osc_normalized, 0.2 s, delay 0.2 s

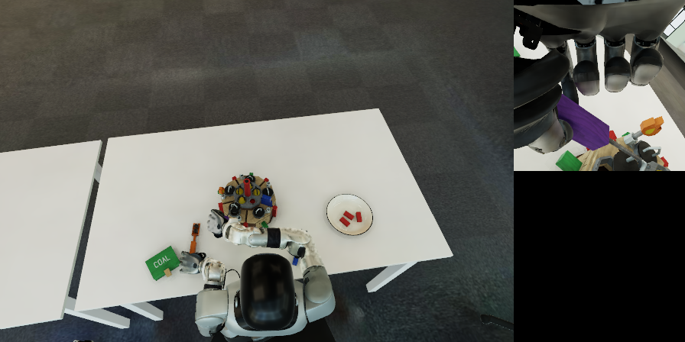R 283 140 159, 42 -19 -89, -39 -92 1, 16, tips -11 -82 133, -12 -111 133, 2 -82 86, 16 -84 82, 28 -86 76. L 234 271 11, 70 10 -71, 3 99 17, 17, tips 16 82 133, 14 112 132, 17 82 84, 30 83 78, 44 87 71. Camera -136 10 1121, 56 0 -83, -2 -100 -2

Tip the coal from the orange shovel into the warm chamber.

[-0.049, -0.034, 0.047, -0.004, 0.001, -0.039, 1.00, 0.000, 0.000, 0.000, 0.000, 0.000, 0.000, 0.000, 0.000, 0.000, 0.000, 0.000, 0.000, 0.000, 0.000, 0.000, 0.005, 0.002, 0.037, 0.007, -0.031, -0.002, 1.00, 0.000, 0.000, 0.000, 0.000, 0.000, 0.000, 0.000, 0.000, 0.000, 0.000, 0.000, 0.000, 0.000, 0.000, 0.000]
